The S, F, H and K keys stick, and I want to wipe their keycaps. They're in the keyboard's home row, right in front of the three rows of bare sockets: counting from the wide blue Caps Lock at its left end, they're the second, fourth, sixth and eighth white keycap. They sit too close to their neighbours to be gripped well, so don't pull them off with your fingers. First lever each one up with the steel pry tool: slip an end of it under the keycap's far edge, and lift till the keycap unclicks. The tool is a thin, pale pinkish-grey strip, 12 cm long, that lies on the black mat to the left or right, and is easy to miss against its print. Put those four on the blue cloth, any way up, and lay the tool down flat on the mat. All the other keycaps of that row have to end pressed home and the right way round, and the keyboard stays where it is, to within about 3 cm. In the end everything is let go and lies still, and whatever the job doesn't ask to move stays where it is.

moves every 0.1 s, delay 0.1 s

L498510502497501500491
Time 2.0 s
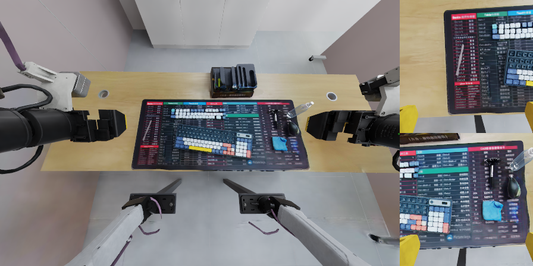C574 R583573279503588547600498497094 L433575281502589546600499498094

L497521504495502501491
L495534507492504501478
L493540511491505502483
L493535512493505503491
L491535513493506503482
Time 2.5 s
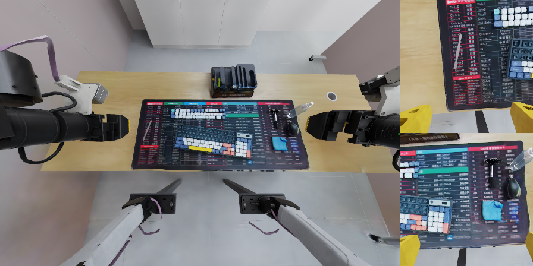C574 R583573279503588547600498497094 L432586282503593536600498495069

L491536513493506503483
L491533512494506503491
L490536511493505503474
L490537511493506503474
L491534511493505503487
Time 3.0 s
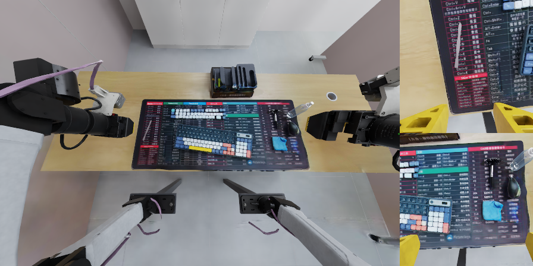C574 R583573279503588547600498497094 L430601285503597524599499489033

L490537511492505503500
L490538511492506503500
L491535509492505503500
L492535508492505502500
L492535507492505502500
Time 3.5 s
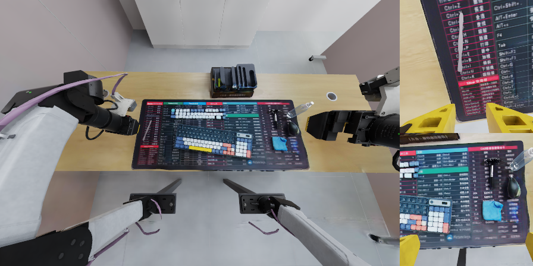C574 R583573279503588547600498497094 L428616289502599512599500483027

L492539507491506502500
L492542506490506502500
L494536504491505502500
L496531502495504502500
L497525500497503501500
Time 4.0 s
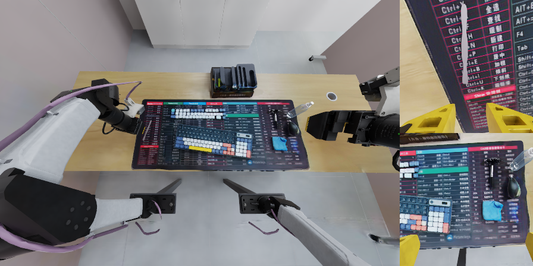C574 R583573279503588547600498497094 L425631292501600501598499478027

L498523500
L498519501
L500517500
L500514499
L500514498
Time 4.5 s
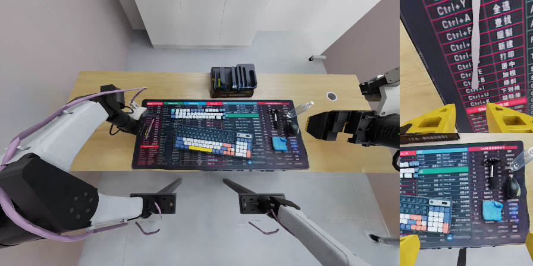C574 R583573279503588547600498497094 L425638292500600500597500477027

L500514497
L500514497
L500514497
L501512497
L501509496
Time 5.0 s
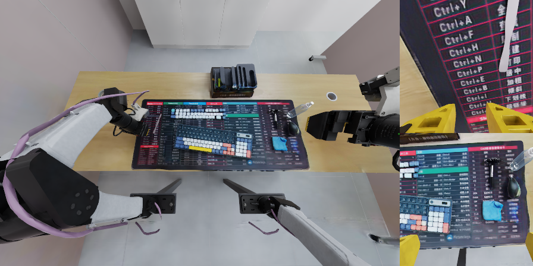C574 R583573279503588547600498497094 L425641293500600501597500476027

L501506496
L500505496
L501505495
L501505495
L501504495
